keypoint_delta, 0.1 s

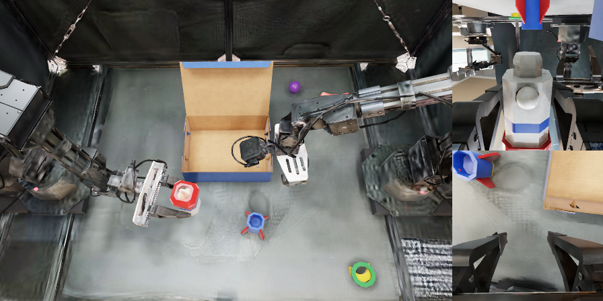R 138 714 283, 1 99 -12, -8 12 99, 52. L -100 702 203, 97 0 -23, 23 0 97, 47. Camera 828, -2 90 43, 100 2 0

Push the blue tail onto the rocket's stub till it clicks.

R516499526498497497496501487 L519501496496498487503499514
